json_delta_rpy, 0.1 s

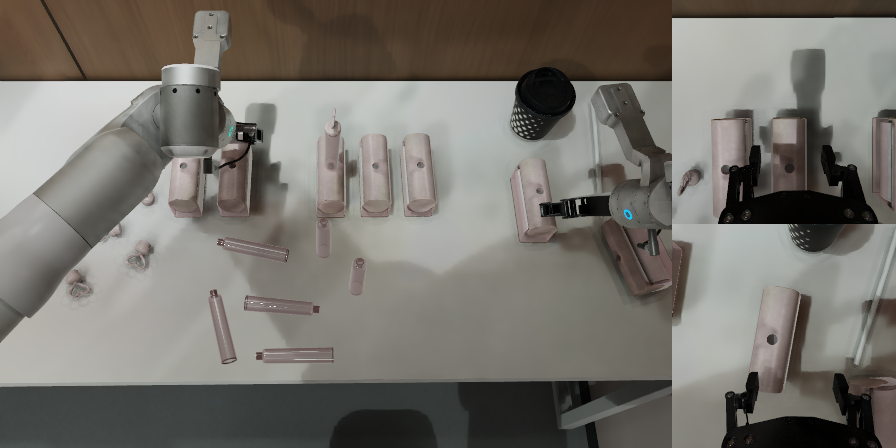R 542 -336 93, 43 11 -90, 19 -98 -3, 69. L 634 146 108, 45 1 -89, 2 -100 0, 57. Camera 146 3 872, 42 -1 -91, 1 -100 2

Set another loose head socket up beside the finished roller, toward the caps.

{"right": {"position": {"x": -7.8, "y": -9.9, "z": -1.4}, "rotation": {"roll": 0.0, "pitch": 0.0, "yaw": 0.2}, "grip": 1.00}, "left": {"grip": 0.83}}
